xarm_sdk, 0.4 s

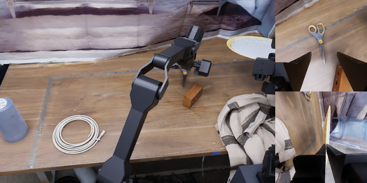R 320 -328 235, 87 -21 -44, 43 -10 90, 1. L 484 -97 93, 53 -26 -81, -48 -88 -3, 64. Camera -317 214 768, 71 -9 -70, -12 -99 0
right.set_servo_cartesian([319.8, -327.8, 234.8, 115.9, -0.1, 76.6])
right.set_gripper_position(10)
left.set_servo_cartesian([484.3, -97.4, 92.6, -178.0, -35.8, -29.7])
left.set_gripper_position(629)

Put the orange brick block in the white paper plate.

right.set_gripper_position(0)
left.set_servo_cartesian([445.6, -84.4, 121.0, -178.5, -28.3, -36.8])
left.set_gripper_position(631)
